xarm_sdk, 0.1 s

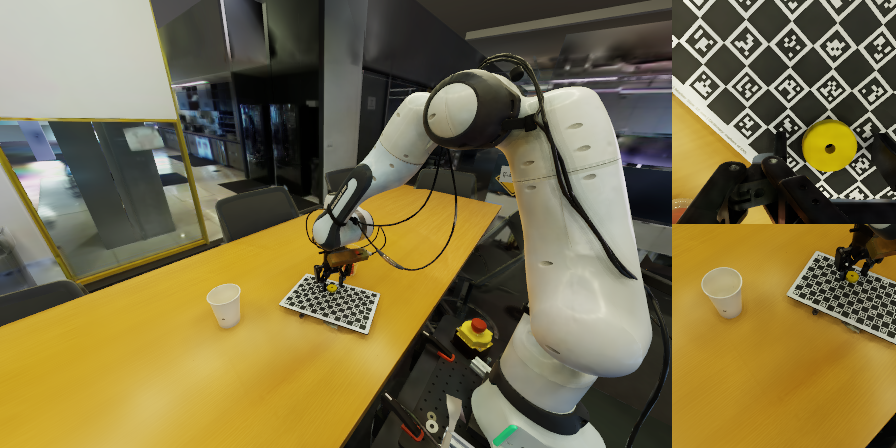R 548 -41 25, -3 7 -100, 37 93 6, 63. Camera 101 452 591, 60 -68 -43, -74 -68 3
arm.set_servo_cartesian([548.1, -41.1, 24.6, 176.8, -3.3, 158.1])
arm.set_gripper_position(608)

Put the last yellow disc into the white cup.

arm.set_gripper_position(215)
